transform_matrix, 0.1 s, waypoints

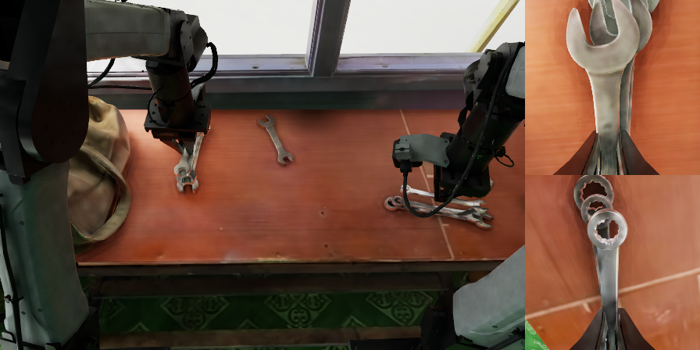R 250 -307 52, -1 -1 -100, 95 -31 0, 8. L 374 126 38, 4 0 -100, -8 -100 0, 13. Camera -84 11 554, 60 -4 -80, -4 -100 2
right matrix: 0.309 0.951 -0.006 0.250 0.951 -0.309 -0.005 -0.307 -0.007 -0.004 -1.000 0.052; gripper: 0.008
left matrix: 0.996 -0.077 0.038 0.374 -0.077 -0.997 -0.003 0.126 0.038 0.000 -0.999 0.038; gripper: 0.013

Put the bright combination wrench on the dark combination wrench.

right matrix: 0.229 0.973 -0.015 0.245 0.973 -0.229 0.011 -0.309 0.008 -0.017 -1.000 0.041; gripper: 0.000
left matrix: 0.991 -0.102 0.088 0.374 -0.102 -0.995 -0.013 0.119 0.089 0.004 -0.996 0.048; gripper: 0.000
